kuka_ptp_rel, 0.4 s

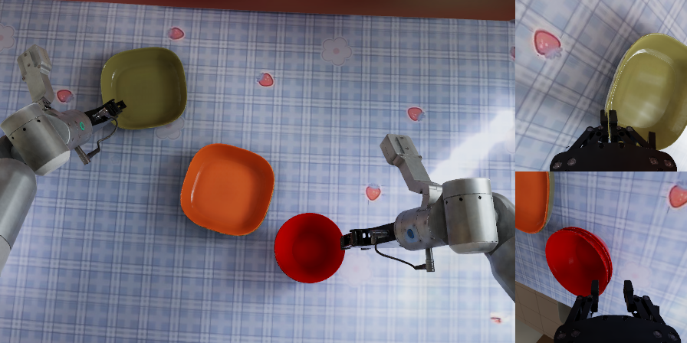R joints 18 42 -50 -89 104 56 -32, 305 -140 92, -4 41 -91, 9 -91 -42, 30. L joints -27 28 41 -51 -97 29 25, 508 277 30, 42 -17 -89, 49 -78 38, 2. Camera 165 7 1178, 22 1 -98, 5 -100 0

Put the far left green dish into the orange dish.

R: GRIP(30.2)
L: PTP_REL {A1 1.25, A2 2.46, A3 -0.97, A4 -5.80, A5 -2.12, A6 1.48, A7 2.99}
L: GRIP(0.0)
